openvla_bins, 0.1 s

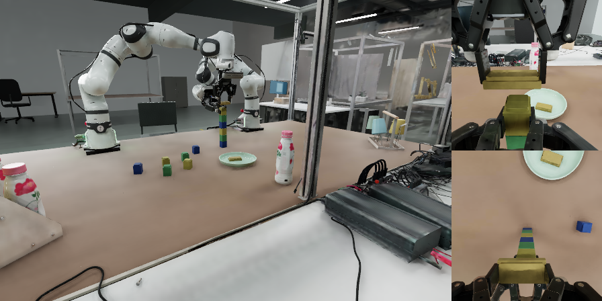R -8 -270 1304, -3 94 34, -84 16 -52, 63. L -19 -222 1328, 50 51 -70, -85 15 -50, 32. Camera 386, 0 -96 -29

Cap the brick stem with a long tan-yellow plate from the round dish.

128 128 128 128 128 128 66 128 128 128 128 128 128 1
